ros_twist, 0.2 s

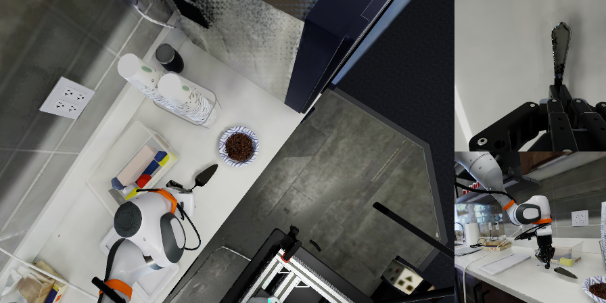R 486 -230 47, 2 1 -100, 98 -20 2, 8. Camera 316 -489 758, 19 6 -98, -80 -57 -19

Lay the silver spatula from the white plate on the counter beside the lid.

twist: {linear: {x: -0.001, y: 0.001, z: -0.002}, angular: {x: -0.01, y: 0.00, z: -0.01}}
gripper: {position: 0.000}
